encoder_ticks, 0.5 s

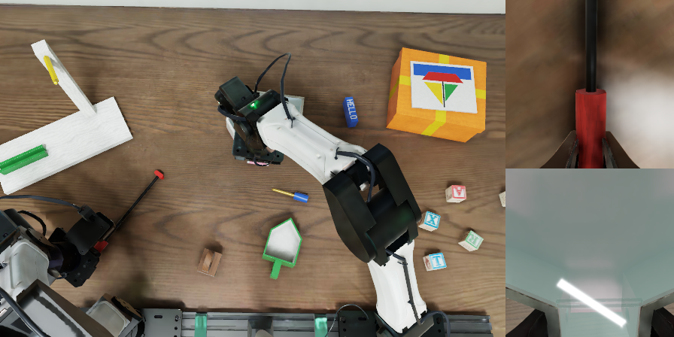R joints 37 126 95 -53 5 44, 360 4 33, 12 -2 -99, -12 -99 1, 49. L joints 48 75 27 -41 15 84, 140 344 16, 20 -15 -97, -58 -82 1, 16. Camera 27 30 892, 33 -1 -95, 1 -100 2
2472,3485,3124,1446,2107,2554,49,2598,2902,2352,1582,2218,3001,16

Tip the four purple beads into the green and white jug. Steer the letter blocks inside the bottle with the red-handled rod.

2458,3449,3271,1244,2051,2568,6,2598,2902,2352,1582,2218,3001,0
